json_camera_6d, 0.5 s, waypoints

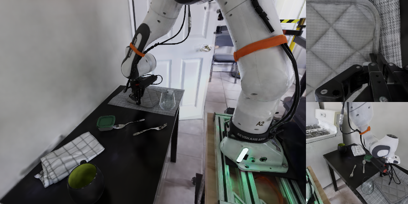R -92 4 961, 4 84 54, -54 47 -70, 9. Camera 534, -4 -84 -53
{"arm": {"position": [-0.092, 0.004, 0.961], "rotation": [0.842, 0.263, -0.471, -0.538, 0.469, -0.701], "gripper": 0.009}}

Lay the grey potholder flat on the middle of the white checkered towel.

{"arm": {"position": [-0.086, -0.039, 0.943], "rotation": [0.842, 0.257, -0.474, -0.538, 0.473, -0.698], "gripper": 0.000}}
